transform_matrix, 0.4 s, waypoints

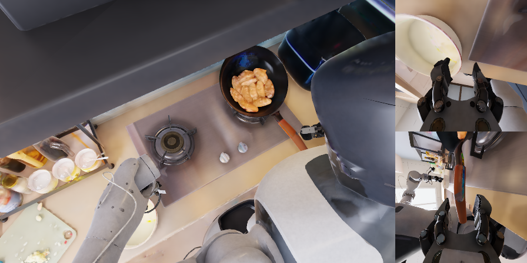R 214 -259 113, 47 81 -36, 5 -43 -90, 58. L 281 368 85, -7 9 -99, 20 -97 -10, 49. Camera 86 281 968, 35 -20 -92, -49 -87 0
right matrix: 0.881 0.051 0.471 0.214 -0.406 -0.432 0.806 -0.259 0.244 -0.901 -0.359 0.113; gripper: 0.058
left matrix: 0.978 0.199 -0.067 0.281 0.204 -0.975 0.090 0.368 -0.047 -0.102 -0.994 0.085; gripper: 0.049

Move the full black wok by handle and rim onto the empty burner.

right matrix: 0.880 0.051 0.472 0.214 -0.406 -0.432 0.805 -0.259 0.245 -0.901 -0.359 0.113; gripper: 0.059
left matrix: 0.985 -0.121 0.123 0.426 -0.129 -0.990 0.064 0.334 0.114 -0.078 -0.990 0.135; gripper: 0.050
